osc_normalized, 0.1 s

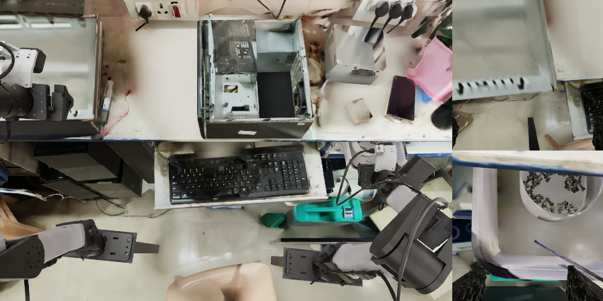R 296 -454 99, 59 -1 -81, 11 -99 9, 58. L 277 358 411, 47 0 -88, 1 -100 1, 94. Camera 6 -36 1009, 31 2 -95, 9 -100 1

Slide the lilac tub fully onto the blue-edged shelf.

[-0.034, -0.094, -0.051, 0.017, -0.049, -0.037, -0.49, 0.000, 0.000, 0.000, 0.000, 0.000, 0.000, -1.00]
